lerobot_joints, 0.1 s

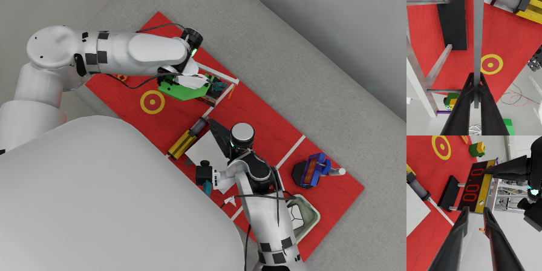R joints -49 -26 58 -5 -38 32 -18, 262 51 172, 14 90 -42, 31 36 88, 18. L joints -76 48 -76 -1 -73 -24 83, 287 167 145, 0 0 -100, -95 -32 0, 5. Camera 168 -14 795, 11 11 -99, 69 -72 0
{"right_j1.pos": -49.3, "right_j2.pos": -26.3, "right_j3.pos": 57.7, "right_j4.pos": -5.0, "right_j5.pos": -38.4, "right_j6.pos": 32.1, "right_j7.pos": -17.9, "right_grip.pos": 43, "left_j1.pos": -76.1, "left_j2.pos": 47.8, "left_j3.pos": -76.0, "left_j4.pos": -1.3, "left_j5.pos": -72.8, "left_j6.pos": -24.0, "left_j7.pos": 83.1, "left_grip.pos": 12}

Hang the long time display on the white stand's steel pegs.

{"right_j1.pos": -49.3, "right_j2.pos": -26.3, "right_j3.pos": 57.7, "right_j4.pos": -5.0, "right_j5.pos": -38.4, "right_j6.pos": 32.1, "right_j7.pos": -17.9, "right_grip.pos": 47, "left_j1.pos": -76.5, "left_j2.pos": 47.5, "left_j3.pos": -76.2, "left_j4.pos": 0.5, "left_j5.pos": -72.7, "left_j6.pos": -25.4, "left_j7.pos": 83.1, "left_grip.pos": 0}
